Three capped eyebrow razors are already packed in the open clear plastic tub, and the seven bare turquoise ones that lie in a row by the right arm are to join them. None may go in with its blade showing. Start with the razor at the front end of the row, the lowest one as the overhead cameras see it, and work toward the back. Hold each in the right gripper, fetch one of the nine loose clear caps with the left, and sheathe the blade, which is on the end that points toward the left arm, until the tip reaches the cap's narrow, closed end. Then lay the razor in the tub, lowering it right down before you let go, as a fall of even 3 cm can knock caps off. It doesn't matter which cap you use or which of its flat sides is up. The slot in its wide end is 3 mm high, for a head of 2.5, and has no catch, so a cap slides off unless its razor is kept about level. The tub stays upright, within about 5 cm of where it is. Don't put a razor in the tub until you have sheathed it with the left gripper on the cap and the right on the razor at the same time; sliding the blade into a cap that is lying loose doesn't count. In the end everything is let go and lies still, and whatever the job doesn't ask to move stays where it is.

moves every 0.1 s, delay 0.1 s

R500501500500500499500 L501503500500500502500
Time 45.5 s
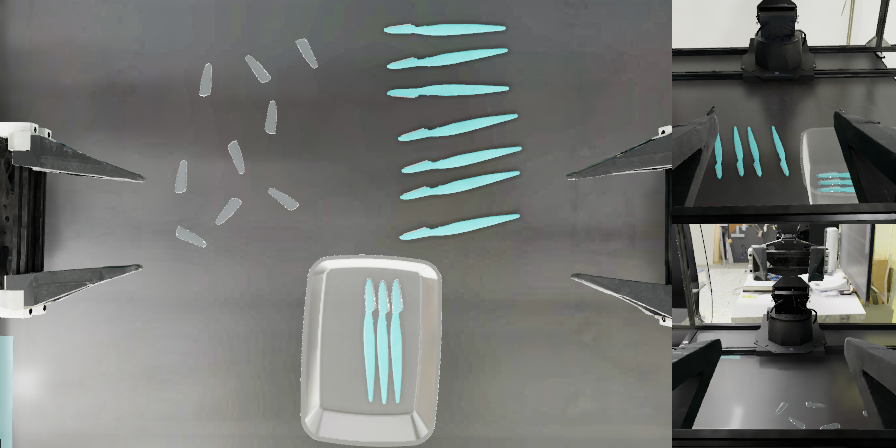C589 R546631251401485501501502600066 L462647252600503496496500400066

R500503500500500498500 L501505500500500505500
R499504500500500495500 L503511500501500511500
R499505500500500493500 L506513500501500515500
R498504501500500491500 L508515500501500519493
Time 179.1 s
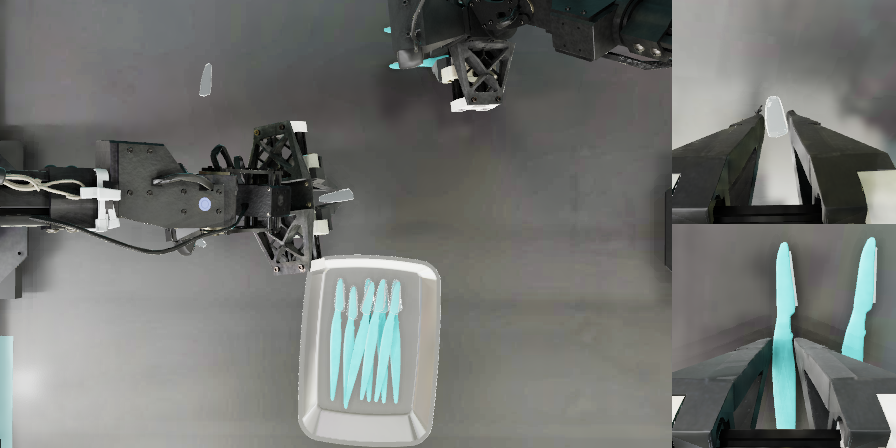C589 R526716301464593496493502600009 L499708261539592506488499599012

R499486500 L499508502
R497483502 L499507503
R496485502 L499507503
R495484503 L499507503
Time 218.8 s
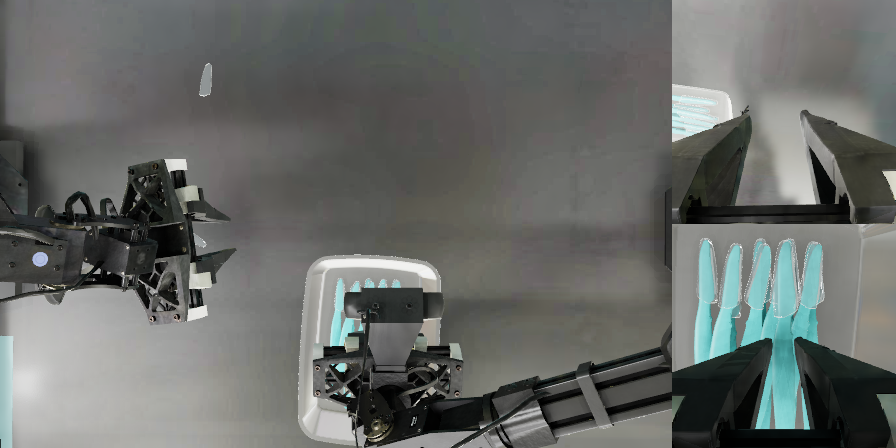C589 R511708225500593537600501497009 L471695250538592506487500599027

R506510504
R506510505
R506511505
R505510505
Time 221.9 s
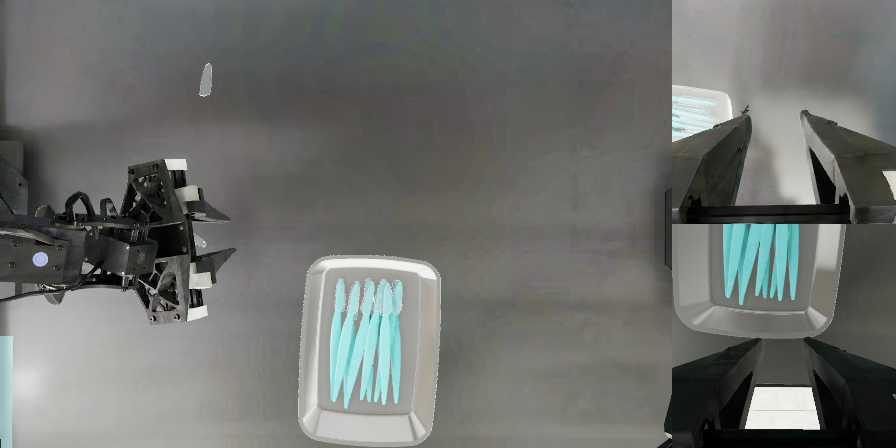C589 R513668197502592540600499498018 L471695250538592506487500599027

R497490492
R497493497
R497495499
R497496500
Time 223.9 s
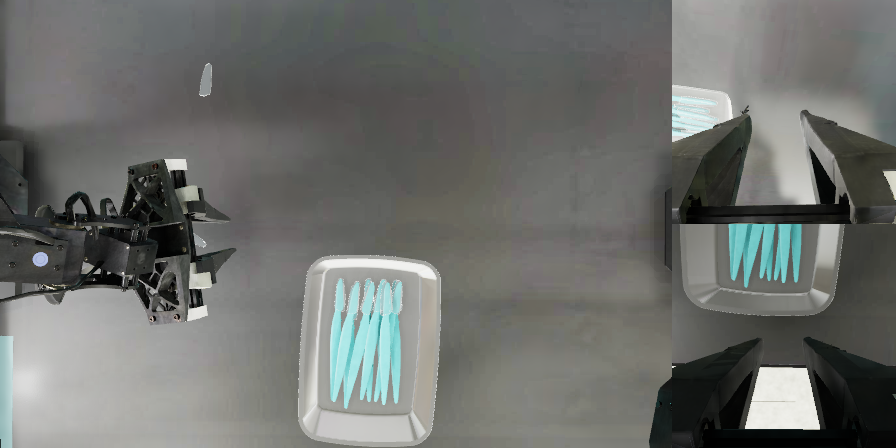C589 R512665195501592539600500498018 L471695250538592506487500599027

hold
hold
hold
hold
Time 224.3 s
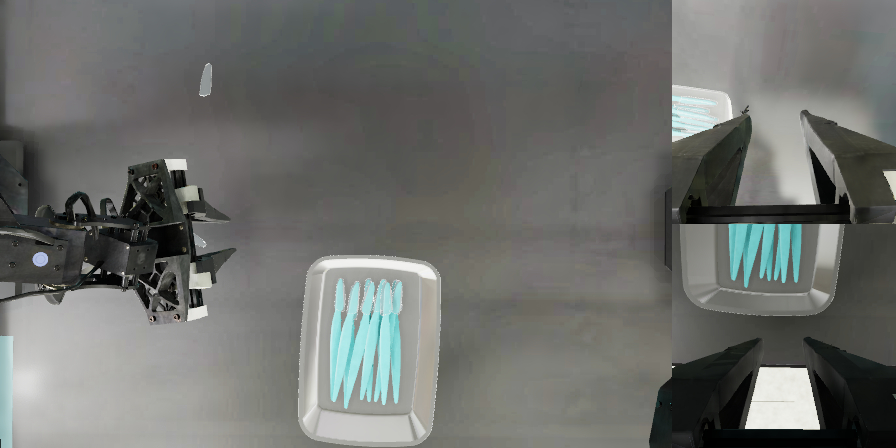C589 R512665195501592539600500498018 L471695250538592506487500599027

done
